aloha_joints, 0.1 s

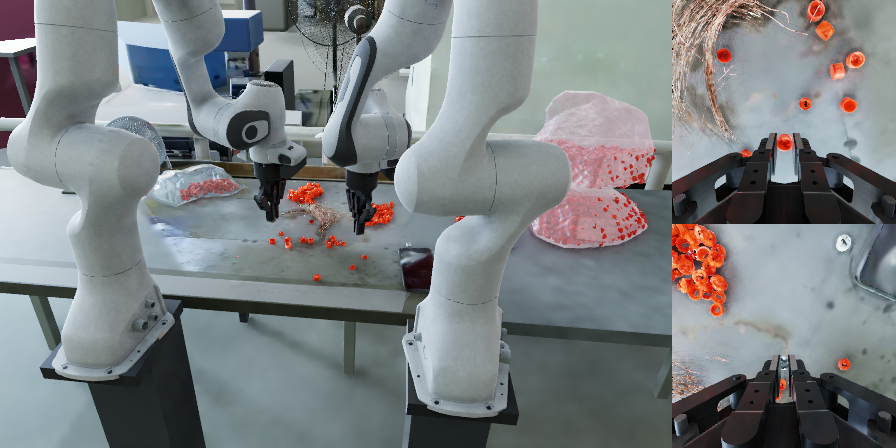R joints 12 11 16 -153 -2 163 46, 359 -108 48, -3 3 -100, -88 -48 1, 7. L joints -14 15 -11 -147 12 162 25, 402 115 46, 2 1 -100, -96 26 -2, 14. Camera -701 -175 666, 86 10 -50, 12 -99 0
[-0.236, 0.257, -0.184, -2.573, 0.210, 2.831, 0.435, 0.17, 0.206, 0.190, 0.279, -2.673, -0.033, 2.845, 0.795, 0.09]

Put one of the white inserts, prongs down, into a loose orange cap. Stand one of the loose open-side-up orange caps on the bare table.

[-0.234, 0.217, -0.230, -2.591, 0.160, 2.798, 0.435, 0.00, 0.031, 0.028, 0.414, -2.700, 0.473, 2.662, 0.450, 0.00]
